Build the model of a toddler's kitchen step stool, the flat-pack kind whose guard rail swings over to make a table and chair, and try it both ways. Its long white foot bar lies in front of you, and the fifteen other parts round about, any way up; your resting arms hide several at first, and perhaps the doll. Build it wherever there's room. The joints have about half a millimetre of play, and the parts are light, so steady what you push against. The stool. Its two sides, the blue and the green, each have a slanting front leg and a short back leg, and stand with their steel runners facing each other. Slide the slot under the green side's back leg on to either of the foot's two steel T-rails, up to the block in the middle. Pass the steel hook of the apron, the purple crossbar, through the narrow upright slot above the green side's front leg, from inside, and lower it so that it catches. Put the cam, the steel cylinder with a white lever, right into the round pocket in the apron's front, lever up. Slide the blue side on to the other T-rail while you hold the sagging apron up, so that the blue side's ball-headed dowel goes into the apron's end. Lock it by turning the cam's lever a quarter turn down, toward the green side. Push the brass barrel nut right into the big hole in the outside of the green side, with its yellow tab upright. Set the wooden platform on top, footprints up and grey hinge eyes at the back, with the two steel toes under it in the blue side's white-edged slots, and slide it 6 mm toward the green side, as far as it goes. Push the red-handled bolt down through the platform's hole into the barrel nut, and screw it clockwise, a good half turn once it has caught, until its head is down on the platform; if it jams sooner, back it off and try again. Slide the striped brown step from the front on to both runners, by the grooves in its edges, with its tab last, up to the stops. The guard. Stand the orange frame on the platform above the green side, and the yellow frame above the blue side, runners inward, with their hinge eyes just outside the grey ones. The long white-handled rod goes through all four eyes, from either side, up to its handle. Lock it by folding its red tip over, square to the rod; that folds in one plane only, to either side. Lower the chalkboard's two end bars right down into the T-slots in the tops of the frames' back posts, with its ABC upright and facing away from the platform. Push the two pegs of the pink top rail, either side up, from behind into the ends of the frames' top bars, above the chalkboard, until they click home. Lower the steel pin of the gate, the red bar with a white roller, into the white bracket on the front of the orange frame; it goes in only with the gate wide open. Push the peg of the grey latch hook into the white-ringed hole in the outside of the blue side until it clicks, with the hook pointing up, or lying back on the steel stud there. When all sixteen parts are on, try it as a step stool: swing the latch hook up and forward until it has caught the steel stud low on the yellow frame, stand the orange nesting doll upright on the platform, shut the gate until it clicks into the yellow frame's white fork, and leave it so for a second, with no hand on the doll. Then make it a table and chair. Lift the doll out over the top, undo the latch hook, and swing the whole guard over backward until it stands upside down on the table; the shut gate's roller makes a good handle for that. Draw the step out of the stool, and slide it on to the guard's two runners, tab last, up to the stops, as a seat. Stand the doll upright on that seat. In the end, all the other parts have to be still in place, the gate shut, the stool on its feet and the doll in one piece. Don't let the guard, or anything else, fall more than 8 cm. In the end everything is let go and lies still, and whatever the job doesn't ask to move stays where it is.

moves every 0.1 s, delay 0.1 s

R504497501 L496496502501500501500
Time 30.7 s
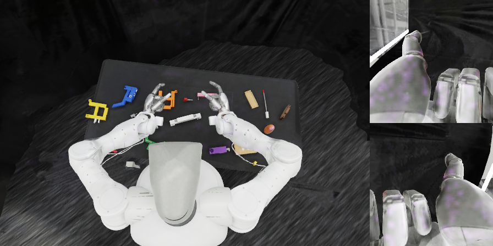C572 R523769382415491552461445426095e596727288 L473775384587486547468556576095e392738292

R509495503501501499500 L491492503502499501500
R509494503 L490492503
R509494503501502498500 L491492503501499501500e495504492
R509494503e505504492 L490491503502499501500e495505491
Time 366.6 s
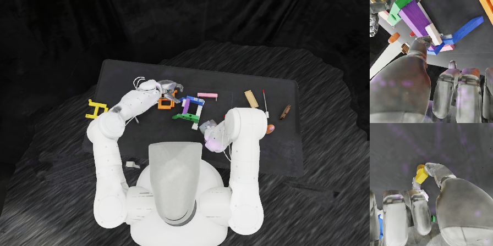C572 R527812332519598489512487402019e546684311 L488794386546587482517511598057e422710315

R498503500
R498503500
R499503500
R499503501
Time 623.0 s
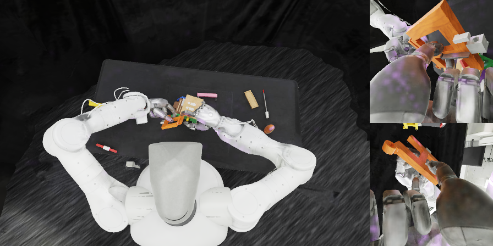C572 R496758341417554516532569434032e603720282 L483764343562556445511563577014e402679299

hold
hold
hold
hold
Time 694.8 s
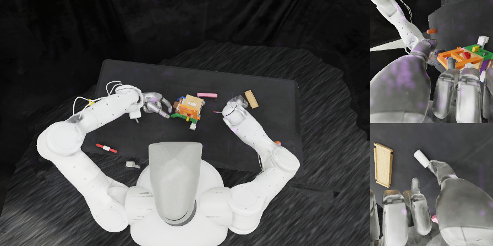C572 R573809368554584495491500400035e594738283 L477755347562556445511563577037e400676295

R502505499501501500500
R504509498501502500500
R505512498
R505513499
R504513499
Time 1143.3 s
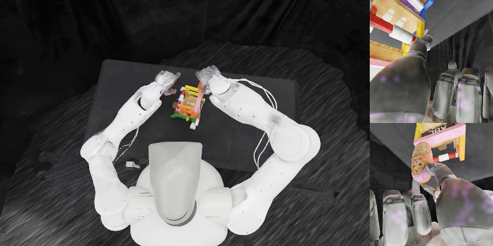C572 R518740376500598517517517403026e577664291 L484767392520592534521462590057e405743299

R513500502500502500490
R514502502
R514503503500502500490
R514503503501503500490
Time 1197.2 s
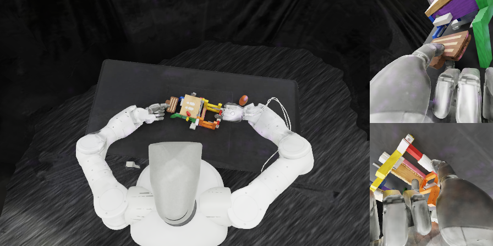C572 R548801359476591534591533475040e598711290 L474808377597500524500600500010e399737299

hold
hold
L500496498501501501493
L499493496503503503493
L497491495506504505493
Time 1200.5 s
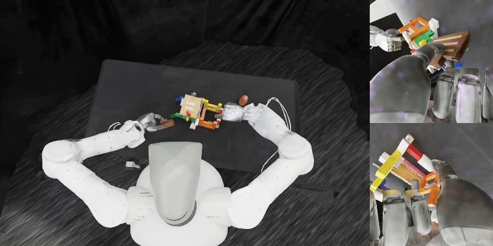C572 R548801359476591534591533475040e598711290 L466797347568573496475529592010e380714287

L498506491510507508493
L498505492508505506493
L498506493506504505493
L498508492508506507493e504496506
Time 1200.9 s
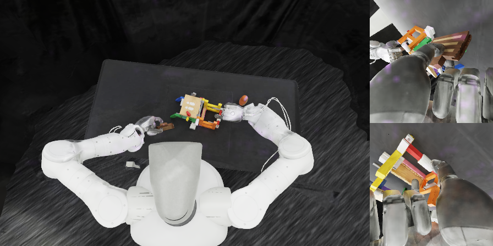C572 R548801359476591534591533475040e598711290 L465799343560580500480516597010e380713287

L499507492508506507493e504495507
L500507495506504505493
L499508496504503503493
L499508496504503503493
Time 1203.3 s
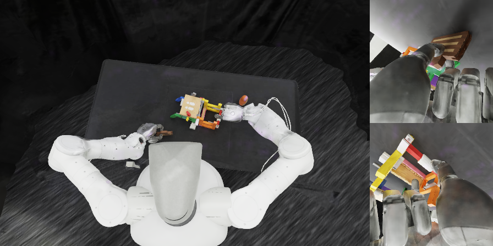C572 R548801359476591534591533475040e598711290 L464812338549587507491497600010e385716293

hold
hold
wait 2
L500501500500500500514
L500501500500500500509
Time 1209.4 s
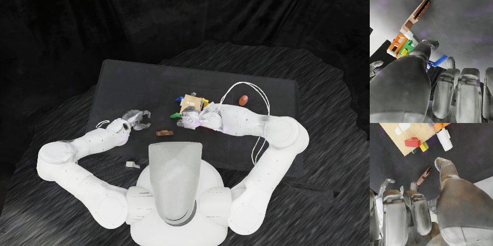C572 R500777346489589544599514496057e579682301 L446803354549587507491497600031e378710285

R488502496501499499500e483493505
R487504496501498498500
R487505495501498498500
R487504496501499498500
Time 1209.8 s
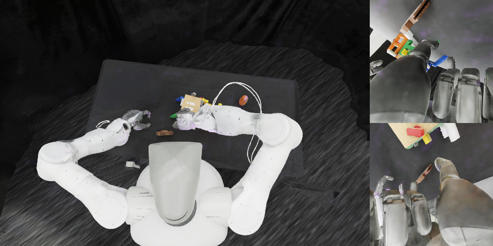C572 R495778344490589544599512498057e573681304 L446803354549587507491497600031e378710285

R487504496501499498500
R487505496501498499500
R487505496501498499500
R488504496501499498500e482495504
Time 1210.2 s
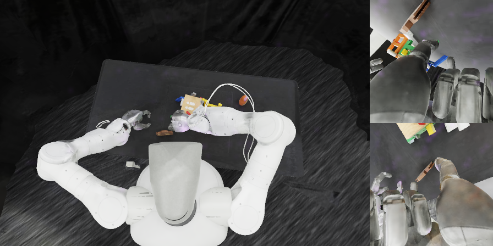C572 R489780343491589546600509501057e568681306 L446803354549587507491497600031e378710285

R489505496501499498500e481495504
R489506496
R488508496501499499500
R488508497501498499500
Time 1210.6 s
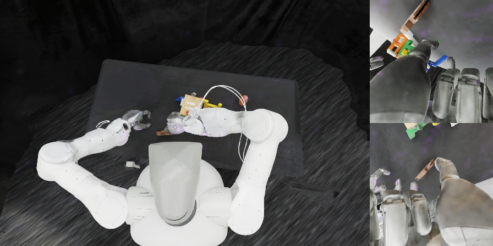C572 R484783341493588547600507503057e561681308 L446803354549587507491497600031e378710285

R488507496501498498500
R488507496
R488507496501499499500
R490507497e486502503
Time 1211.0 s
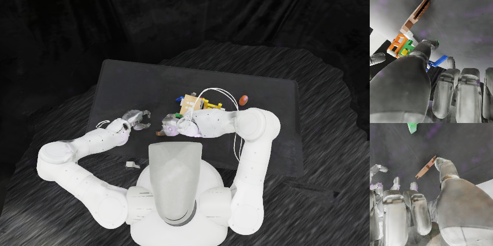C572 R479786340494588548600505505057e556683310 L446803354549587507491497600031e378710285

R491507497501499499500
R491508497501499498500
R492508497
R493507498501499500500
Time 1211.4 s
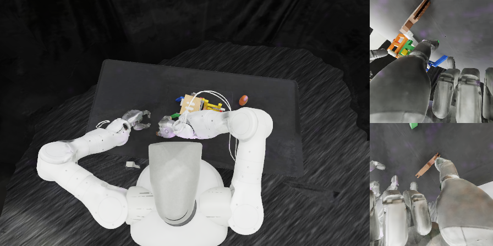C572 R476789339495587549600503506057e551684311 L446803354549587507491497600031e378710285

R494507498
R494506498500499499500
R495505498e500510503
R495505498e502510503
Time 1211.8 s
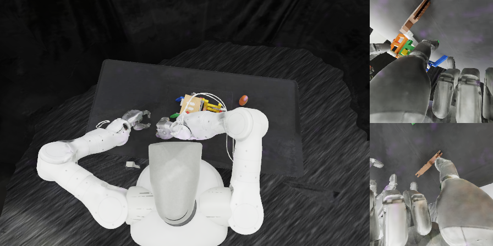C572 R473791338495587549600502507057e548686312 L446803354549587507491497600031e378710285

R496505499501500499500
R496504499
R496503499
R497503499
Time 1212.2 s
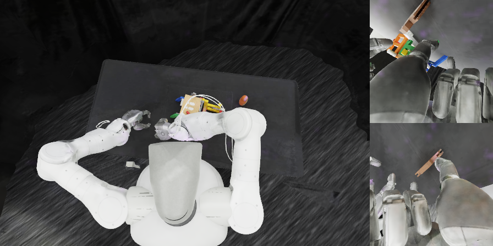C572 R471793338496587550600501507057e548689313 L446803354549587507491497600031e378710285

R497503499
R497503499e502507502
R498503499500499500500e503507502
R499503499
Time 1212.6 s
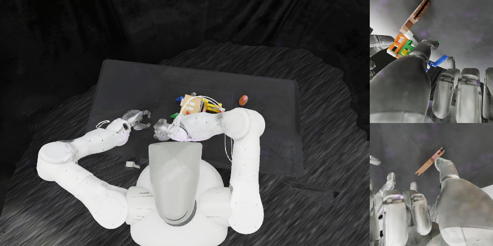C572 R470794337495586550600501508057e547691313 L446803354549587507491497600031e378710285

R498503499
R497503499
R497503499501500499500
R498503499
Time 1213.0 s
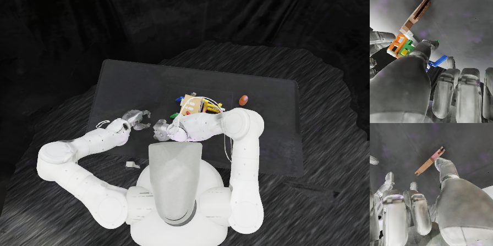C572 R470795337496586550600500508057e547692313 L446803354549587507491497600031e378710285

R498503499
R498503500
R498502500
hold
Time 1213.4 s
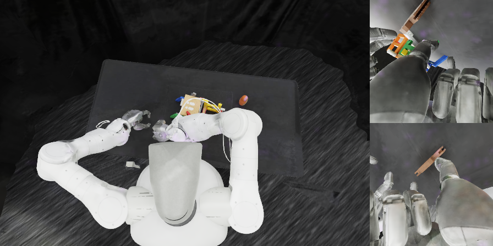C572 R469796337496586550600500508057e546693314 L446803354549587507491497600031e378710285

Re504504501
Re504504501
hold
hold
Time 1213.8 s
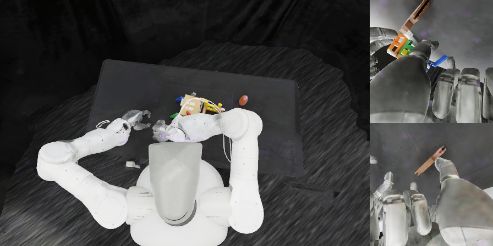C572 R469797337496586551600500508057e546694314 L446803354549587507491497600031e378710285

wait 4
R500502500
R500504501501502500500
R500509503
R500512504
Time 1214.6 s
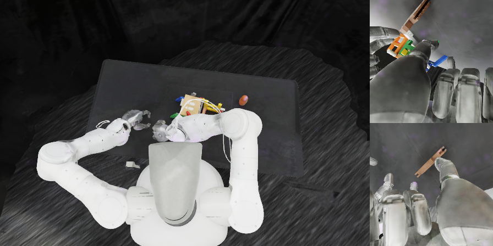C572 R469799338497586551600499506057e546695314 L446803354549587507491497600031e378710285

R500513504
R500508502
R499508502
R499510503
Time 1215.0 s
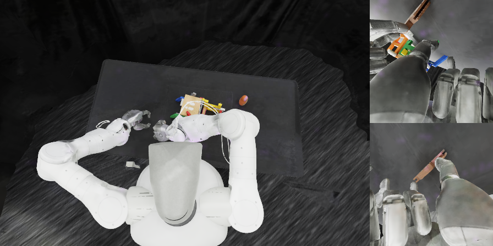C572 R469802339497586551600499506057e545698314 L446803354549587507491497600031e378710285

R499510502
R499506501500501501495
R499504499500501501495
R500503499500500500490
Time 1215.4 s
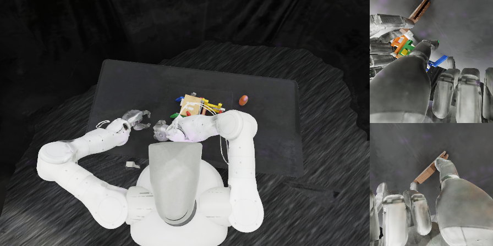C572 R468806339497586551600500506056e544701315 L446803354549587507491497600031e378710285

R500502498500500500492
R499501498500500500494
hold
R500500499500500500460
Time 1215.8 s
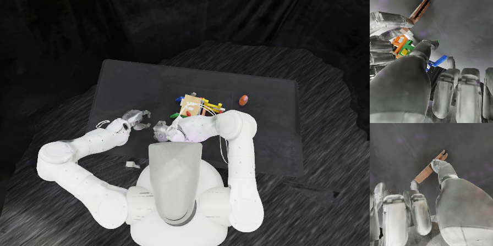C572 R468806339497586551600500506044e544702315 L446803354549587507491497600031e378710285

R500500500500500500460
R500500500500500500466
R500500500500500500466
R500500499500500500466
R500496500
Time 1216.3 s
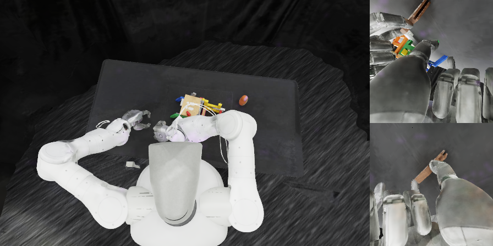C572 R468806339497586551600500506038e544701315 L446803354549587507491497600032e378710285

R500492500
R500488500
R500486500
R500486501
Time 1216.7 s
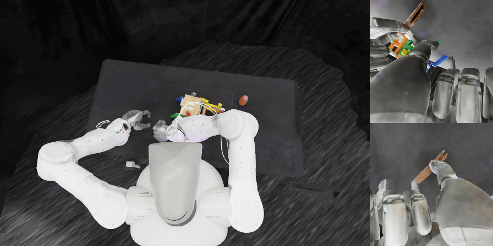C572 R468803339497586551600500506038e545699314 L446803354549587507491497600032e378710285

R500491501
R500493500
R500492500
R500494500
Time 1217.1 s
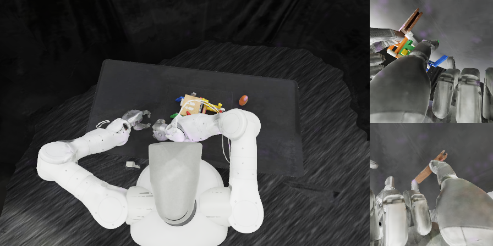C572 R468799339497586551600500506038e546696314 L446803354549587507491497600032e378710285

hold
hold
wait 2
L498495503500499498500
L496490506501498496500
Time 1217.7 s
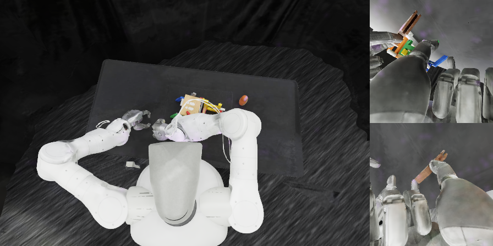C572 R468798339497586551600500506038e546695314 L446802354550586507490497600032e378710285

L496491506501498496500
L497491506501498496500
L496490507501498496500
L495489508501498495500
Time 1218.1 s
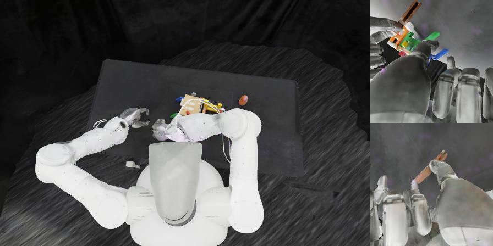C572 R468798339497586551600500506038e546695314 L445798356555583510487497599032e377710283

L496488508501498495500
L496489507501497495500
L495488507502497495500
L497493505501499497500
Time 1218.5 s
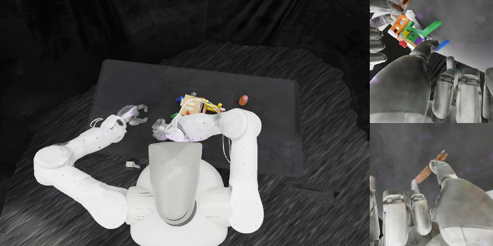C572 R468798339497586551600500506038e546695314 L443794360561579513484497599032e376710281

L497493505501499497500
L497490506501498495500
L495489507501497495500
L495489507501498495500
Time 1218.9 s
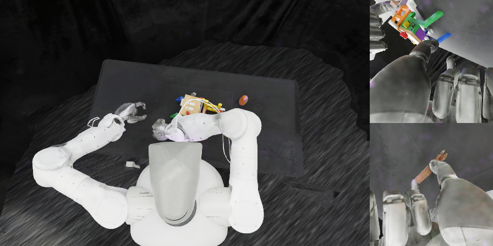C572 R468798339497586551600500506038e546695314 L442790362565575515481496598032e375711280

L496488508501498495500
L496489508501497495500
L496490506501498496500
L496490506501498496500
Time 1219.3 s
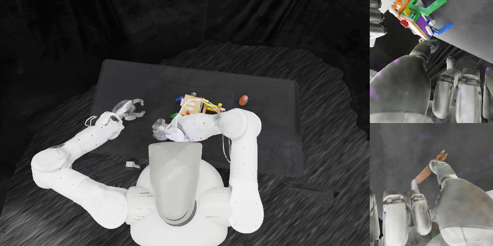C572 R468798339497586551600500506038e546695314 L440785365570569518478497597032e374711278

L496489507502498495500
L496489507502498495500
L495489508501497495500
L495489508501497495500
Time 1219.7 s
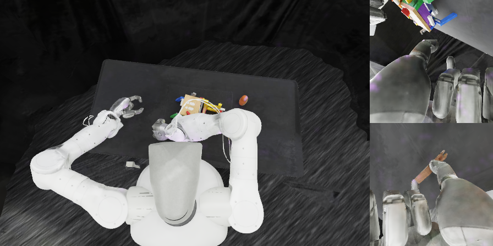C572 R468798339497586551600500506038e546695314 L439780368574564522474496597032e374711277

L496489507501498495500
L497490506501498496500
L496490506501498496500
L495489507501498495500
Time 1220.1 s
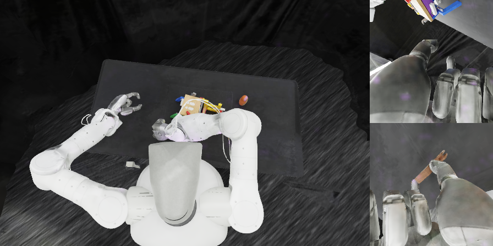C572 R468798339497586551600500506038e546695314 L437776371577558525471497596032e374711277

L496489508501498495500
L496489507501498495500
L496489507501498495500
L495489507501497495500
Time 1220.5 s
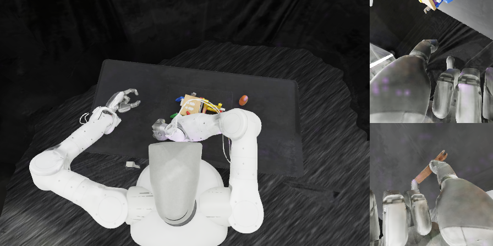C572 R468798339497586551600500506038e546695314 L435771375580552528468498595032e374711277

L496490506501498495500
L496490507502498495500
L496489507501498495500
L496489507501498496500
